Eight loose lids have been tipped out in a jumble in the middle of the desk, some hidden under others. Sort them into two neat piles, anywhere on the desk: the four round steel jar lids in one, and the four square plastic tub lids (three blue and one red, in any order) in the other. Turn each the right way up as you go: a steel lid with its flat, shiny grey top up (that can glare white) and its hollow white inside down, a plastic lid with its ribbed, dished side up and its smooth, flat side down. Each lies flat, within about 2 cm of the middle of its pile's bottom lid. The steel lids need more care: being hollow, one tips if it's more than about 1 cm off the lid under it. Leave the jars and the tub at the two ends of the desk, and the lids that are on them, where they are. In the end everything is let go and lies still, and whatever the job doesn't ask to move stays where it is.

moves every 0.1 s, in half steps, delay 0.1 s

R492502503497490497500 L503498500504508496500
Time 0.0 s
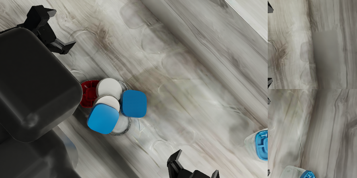C580 R548766246541557571587499450107e455707166 L454768345568559544554501416107e353704273

R482502508494480494500 L504496498508516491500
R459508514491472495500e543466449 L506496497512524490500e459484563
R443512520489466495500e548460446 L508494497514528488500e457486577
R431516520487462496500 L511496494514532488500
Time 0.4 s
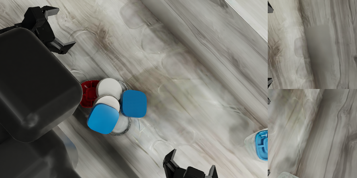C580 R544766248533558574593493464107e459704161 L457766344577550539543503410107e349703278

R431512526489462495500 L513494495515532487500
R434508526490462493500 L514490500515532487500
R433506524490462493500 L513492501515530487500
R433508524490462493500 L513490501517530485500
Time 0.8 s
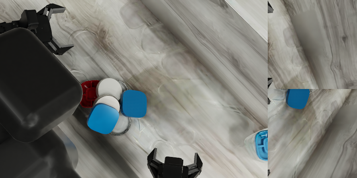C580 R529769253514565575599486494107e468698154 L460763343591537521519511402107e346703291

R431506526490462493500 L514490500517530485500
R433506524490462493500 L516490501517530485500
R433506524490462493500 L517490500514530486500
R434508526490464493500 L517490502514530486500
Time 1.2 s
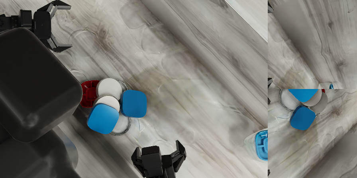C580 R515771258497570571595481523107e477696152 L463761341597525503498521402107e348707301

R436506527490464493500 L517488502517530485500
R436506527490462493500 L517488502517530485500
R436506527491462495500 L518488501515530484500
R436506527491462495500 L520488502515530484500
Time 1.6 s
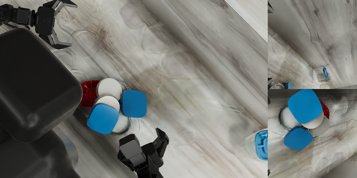C580 R502773263483576562585479549107e487698153 L466759340597515483479532408107e354712311

R438506527490462493500 L520488502517530483500
R439508530491464492500 L520488502517530483500
R441508530493464493500 L518488504515528484500
R462504519497478497500 L516490507510516490500
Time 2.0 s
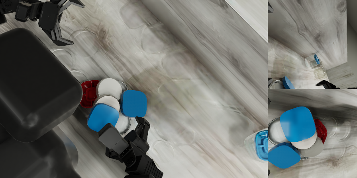C580 R489775267472582550567480571107e496704158 L468756339593506463464545418107e362717320

R474508516496482496500 L514492505510514493500
R468514514494480494500 L510492498508518491500
R468510519496480496500 L511492503508516491500
R476506513497486497500 L510494504506512494500
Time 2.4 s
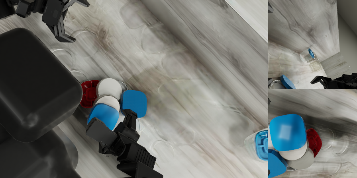C580 R484777269469584544558481579107e498709163 L470755339589504454459551424107e368719326

R485508513497484497500 L511492503508516491500
R486512509494480497500 L510492498511520488500
R492510512496482496500 L514490502510516490500
R495504509499490499500 L511494503506510494500
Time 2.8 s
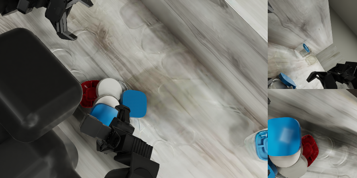C580 R481780271465587535546483587107e500713168 L471754339582501443453559434107e376721332

R497500506 L510494501506512494500
L510492498508518491500
L514490500511520488500
L513494501507512493500
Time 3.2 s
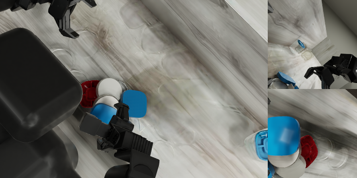C580 R481780272465587535545483588107e501714169 L472753338575500434449565443107e384722336

L511494500507514493500
L507494498511522488500
L510496501508514491500e546504510
L510498501e517506497
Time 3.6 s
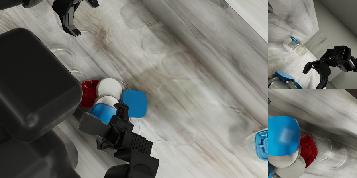C580 R481780272465587535545483588107e501714169 L473752338568500426447570452107e392722340

L504498501
hold
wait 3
R489522509504502496500
R476544519508504491500
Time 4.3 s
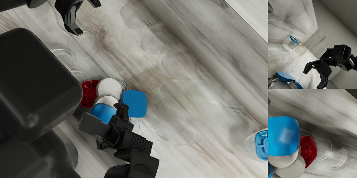C580 R480780272466587536545482588107e501714169 L474752338567500426448571452107e394723340

R479532510504502496500
R485524505
R492526512
R492524512
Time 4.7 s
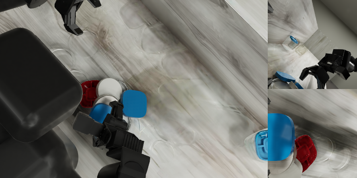C580 R476788275468587538545479587107e497717171 L474752338567500426448571452107e394723340

R496516510
R499508504501500499468
R500502503501500499468
R501500501500500500476
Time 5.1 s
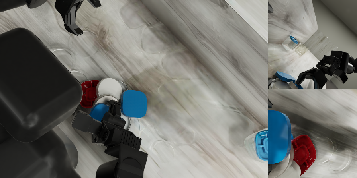C580 R476790276468587538545478587094e496718173 L474752338567500426448571452107e394723340

R501500501500500500487
R501500501501500499487
R500500500501500499487
R507470490
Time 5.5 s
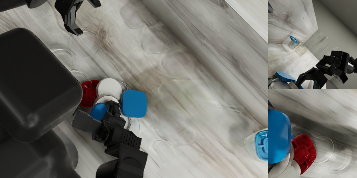C580 R476790277469587539545478586089e496718172 L474752338567500426448571452107e394723340

R514440483
R514458488
R507488496
R503500497
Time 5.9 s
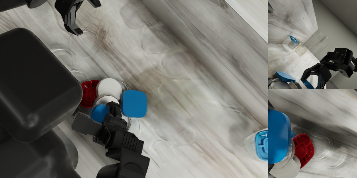C580 R477782275469587539545477587089e498716170 L474752338567500426448571452107e394723340

R504500498
hold
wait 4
R502492504508496497490
R506482508517490494490
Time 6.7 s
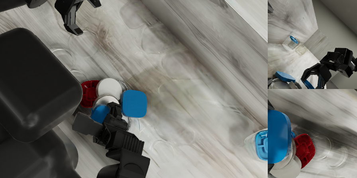C580 R478782275469586540544476586089e498715169 L474752338567500426448571452107e394723340

R512476517524486492490
R516474526529484489490
R519474529531482488490 Le500510483
R521476528529482487490 Le499512480
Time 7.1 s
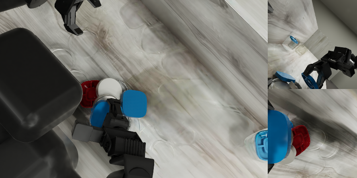C580 R479777279469579552533457584089e503712167 L474752338567500426447571453107e394723340

R523478531529482487490 L501496499
R522480532531482488490
R525480532529482487490
R525480532529482487490
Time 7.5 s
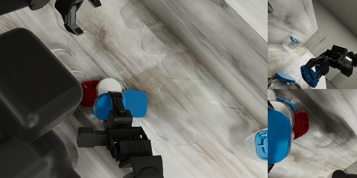C580 R483772286468569565518437575089e509709168 L474752338567500426448571452107e394724338

R526480533532482486490
R526482533532484486490 Le502508486
R526480533529484487490 Le501508487
R523478533529482487490
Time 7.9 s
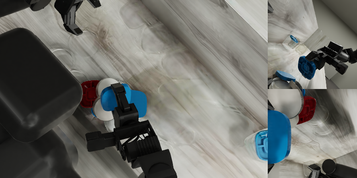C580 R488766293464554576501418558089e515709172 L474752338567500426448571452107e394725337

R524478536531482488490
R524480536531482488490
R521480536531482488490
R519478535531484488490
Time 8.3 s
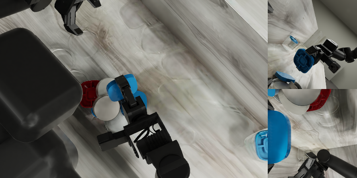C580 R492762300457539582486408537089e519711177 L474752338567500426448571453107e394725336

R519478535531484488490 L510498493497500503500
R519478535531482488490 L519498485494500506500
R519478535529482489490 L537496472492500509500
R516480532525484491490 L551494460490500510500
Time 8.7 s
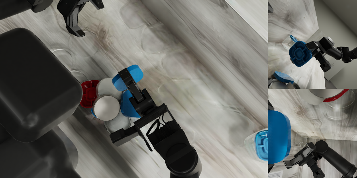C580 R495758306451526583476404515089e522713183 L477752336567500426445568451107e394725335

R511486524520490494490 L543492466493500504500
R511484524520490494490 L543492466493500504500e509514470
R512484525522486491490 L551494463492500509500e512514470
R512484522518488492490 L544490468492500506500
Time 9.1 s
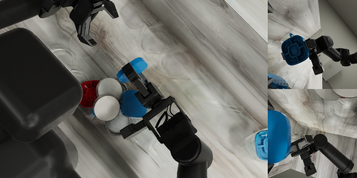C580 R498754311445515582470405497089e525715189 L487751329567501426441561447107e395728330

R509488520515490495490 L535492472494500506500
R506490517515490495490 L535496472496500504500
R506490517513492495490 L530496474494500503500
R503490514511494497490 L523496478
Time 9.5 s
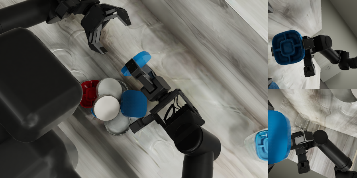C580 R501752314439508579466407484089e527716195 L495750323567500426439556445107e396729327

R502492510508494497490 L518496484497500503500
R502496507506496497490 L514498488
R502496507508496497490 L510498490497500503500
R499496507510494498490 L510500490
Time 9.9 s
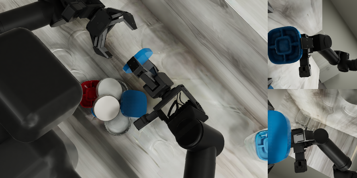C580 R502750316437505577464410477089e528716198 L499749320567500426438554443107e398730325

R499496507508494497490 L508500488497500503500
R502496507508496497490 L510500490496500504500e496498507
R500496506510494498490 L510500490e496496510
R500498506507494498490 L505500491499502504500
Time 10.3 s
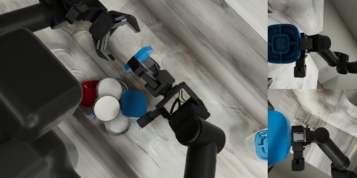C580 R502749317434501575463412469089e529716200 L501749318568500427437551441107e397730325

R500498506 L504498496
hold
hold
hold
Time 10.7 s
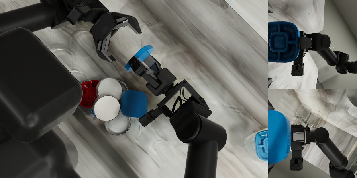C580 R502749317433500574463413467089e529716201 L501749317567500426436550442107e397730325

hold
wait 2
L518498490500498497500
L535494478501496496500
L533494474
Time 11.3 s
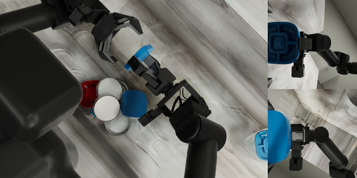C580 R502749317433500574463413467089e529716201 L503749316568500427437550441107e398730325

L523496478
L518498481
L517498483e504498510
L510498490500500500468e502496513
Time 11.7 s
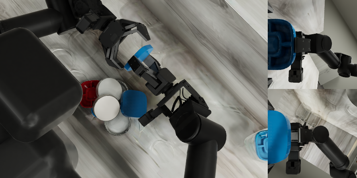C580 R502749317433500574463413467089e529716201 L508749312569499428438551440107e401731323

L500500497501502501468
L500498500500502500475
L500500500500502500486
L501500499500500500486
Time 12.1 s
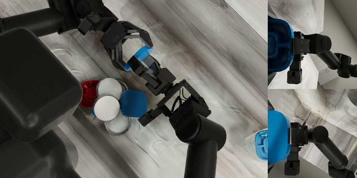C580 R502749317433500574463413467089e529716201 L509748311568500427437551441090e401731324

L500500500500500500486
R500500500500500500518
R500500500500500500518
R500500500500500500514
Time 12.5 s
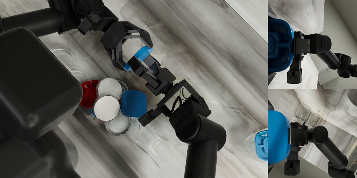C580 R502749317433500574463413467096e529716201 L509748311568500427437551441090e401731324

hold
hold
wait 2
R504506484493504496500 L496506504507500507490
R506512467483506492500 L492512512516500512490
